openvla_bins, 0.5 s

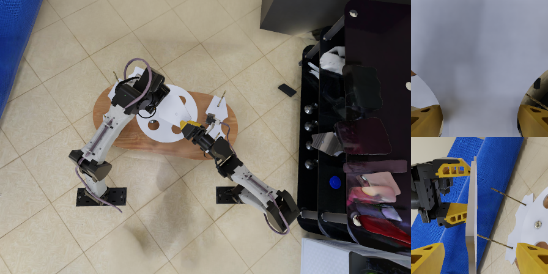R -76 -55 985, -73 -68 10, 22 -10 97, 60. L -182 -153 980, 15 -16 98, 66 -72 -22, 61. Camera 1370, 12 -24 -96

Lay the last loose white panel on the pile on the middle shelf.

118 119 127 128 128 128 55 129 128 125 128 128 128 116
